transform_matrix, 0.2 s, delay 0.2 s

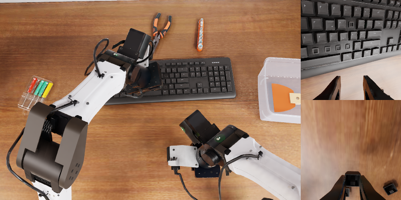R 165 -111 46, 2 9 -100, 100 0 2, 16. L 389 -2 88, 15 -47 -87, 3 -87 48, 26. Camera 27 35 897, 36 -2 -93, -3 -100 1
right matrix: -0.001 1.000 0.016 0.165 0.996 0.000 0.085 -0.111 0.085 0.016 -0.996 0.046; gripper: 0.016
left matrix: 0.988 0.034 0.152 0.389 0.103 -0.874 -0.475 -0.002 0.117 0.485 -0.867 0.088; gripper: 0.026

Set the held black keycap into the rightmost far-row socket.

right matrix: -0.019 1.000 0.016 0.179 0.893 0.010 0.450 -0.084 0.450 0.023 -0.893 0.085; gripper: 0.012
left matrix: 0.987 0.024 0.161 0.341 0.141 -0.618 -0.773 0.009 0.081 0.785 -0.614 0.136; gripper: 0.027
